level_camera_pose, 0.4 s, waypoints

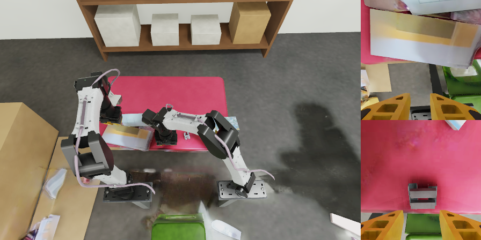R -73 881 371, 0 100 0, 100 0 2, 34. L -292 730 406, 1 100 -1, 100 -1 -6, 17. Camera 910, -1 87 49, 100 1 0
R482720343500600500600500502034 L427683351501600499600499494017

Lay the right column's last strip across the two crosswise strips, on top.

R488707347497600502600503502034 L427683351500600499600499493017
